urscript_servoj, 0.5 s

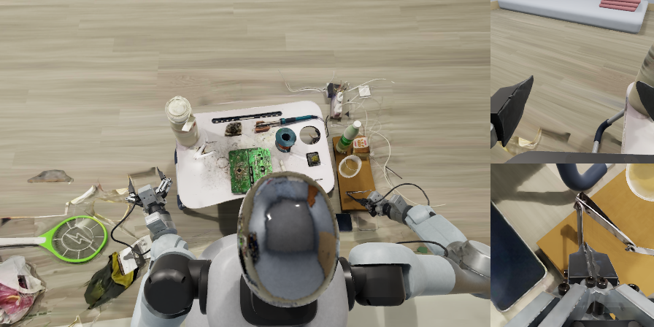R joints -57 27 -24 63 38 19 -29, 315 -415 77, 42 48 -77, 75 -66 0, 1. L joints 113 -70 -39 -135 -27 2 -32, 339 394 438, 88 40 -26, 42 -91 0, 92. Camera -11 53 1513, 33 0 -94, -2 -100 -1
servoj([-0.9979, 0.4684, -0.4104, 1.0931, 0.6650, 0.3271, -0.5108]) # right
rq_move(252) # right
servoj([1.9664, -1.2273, -0.6775, -2.3577, -0.4726, 0.0311, -0.5610]) # left
rq_move(0) # left

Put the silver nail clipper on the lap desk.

servoj([-1.0282, 0.3834, -0.3984, 1.2099, 0.7047, 0.2913, -0.4855]) # right
rq_move(255) # right
